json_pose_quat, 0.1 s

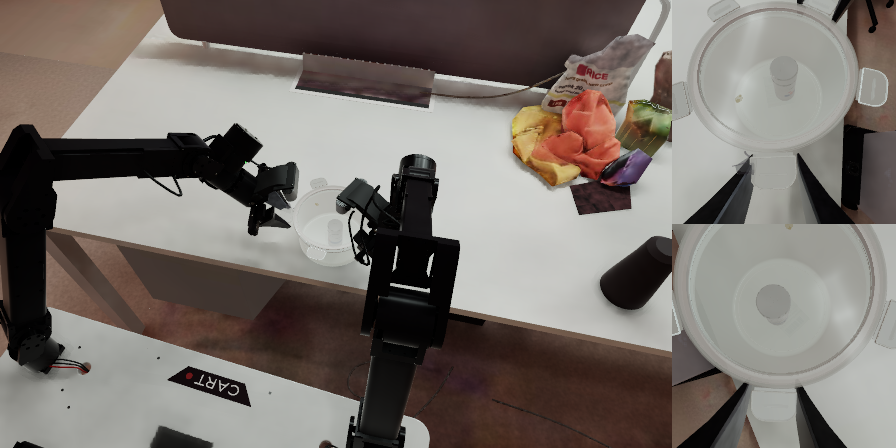R 368 -206 78, 14 40 -90, 93 -37 -2, 38. L 376 -28 78, 16 -61 -78, -97 -26 0, 38. Camera -138 -290 832, 56 17 -81, 29 -96 0
{"right": {"position": [0.368, -0.206, 0.078], "rotation": [0.131, -0.808, -0.546, -0.176], "gripper": 0.038}, "left": {"position": [0.376, -0.028, 0.078], "rotation": [0.204, 0.748, -0.574, 0.265], "gripper": 0.038}}

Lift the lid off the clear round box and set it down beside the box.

{"right": {"gripper": 0.000}, "left": {"position": [0.377, -0.027, 0.078], "rotation": [0.204, 0.748, -0.573, 0.265], "gripper": 0.000}}
